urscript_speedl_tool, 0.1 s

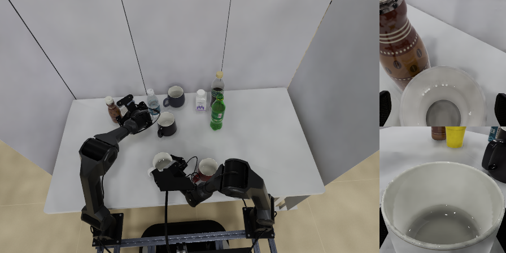R -127 923 392, -64 29 71, 74 0 67, 100. L -303 895 650, -51 63 59, 77 2 64, 100. Camera 975, -1 84 54, 100 1 0

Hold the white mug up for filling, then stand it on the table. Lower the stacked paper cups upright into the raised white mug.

speedl(in_tool([0.000, 0.000, 0.000, 0.00, 0.00, 0.00]), a=5) # right
rq_move(0) # right
speedl(in_tool([0.000, 0.000, 0.000, 0.00, 0.00, 0.00]), a=5) # left
rq_move(0) # left
